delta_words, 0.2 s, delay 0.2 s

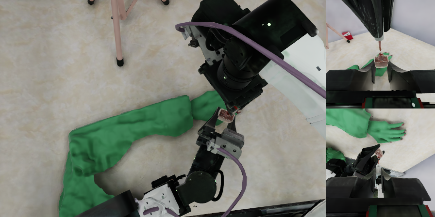R 145 568 147, 1 100 0, 84 0 54, 15. L 150 665 147, 41 -6 91, 91 2 -41, 34. Camera 767, 1 97 24, 100 -1 0

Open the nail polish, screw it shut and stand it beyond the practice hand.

R right 1 down 5 near 1 tipaway 0 close 15 L right 2 near 3 tipaway 0 close 34
